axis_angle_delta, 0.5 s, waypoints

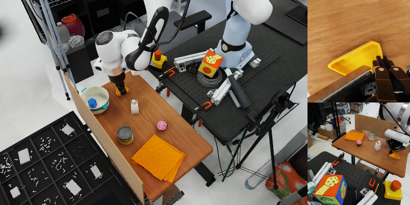R 569 -142 24, -11 2 -99, 22 97 0, 1. Camera 871 544 939, -34 -48 -81, -81 58 0

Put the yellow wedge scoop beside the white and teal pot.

position: 0.2 -0.1 -0.1; rotation: -0.58 -0.78 0.22 0.3; gripper: 0.0
